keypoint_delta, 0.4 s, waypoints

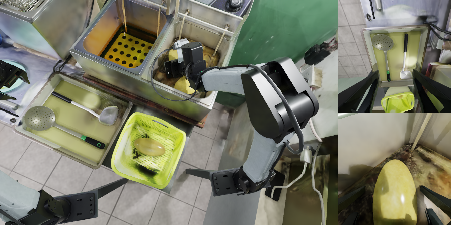R 75 599 429, -28 64 72, 93 -1 37, 97. L -494 556 258, -3 100 0, 42 1 91, 68. Camera 801, 7 95 31, 100 -7 0

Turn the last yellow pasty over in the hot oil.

R501500500510500505489500497 L500500500502500504498500496
